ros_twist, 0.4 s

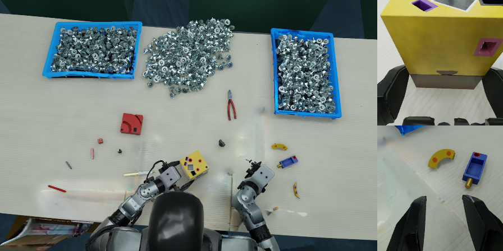R 268 -263 56, 72 -50 -48, -60 -79 -7, 35. L 236 6 35, 53 -74 -41, -81 -58 -1, 72. Camera 42 -8 1158, 31 1 -95, 7 -100 1

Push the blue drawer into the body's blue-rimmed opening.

right_twist: {linear: {x: 0.012, y: -0.041, z: -0.040}, angular: {x: -0.01, y: 0.08, z: -0.78}}
right_gripper: {position: 0.034}
left_twist: {linear: {x: 0.001, y: 0.001, z: 0.001}, angular: {x: 0.00, y: 0.00, z: 0.00}}
left_gripper: {position: 0.032}
